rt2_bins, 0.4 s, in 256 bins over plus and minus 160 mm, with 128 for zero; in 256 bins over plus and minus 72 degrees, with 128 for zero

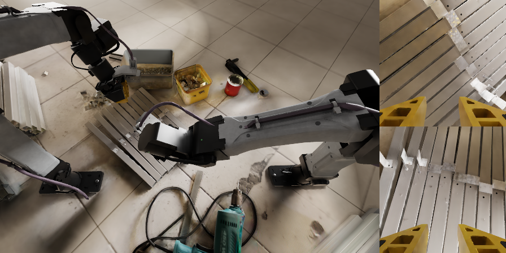R 110 97 115, 47 56 -68, 80 -59 8, 25. L 264 212 139, -20 -30 -93, -96 -12 25, 28. Camera -82 -4 559, 47 -2 -88, -3 -100 1

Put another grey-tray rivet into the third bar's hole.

0 126 119 136 129 128 128 185 128 128 128 128 128 128 178
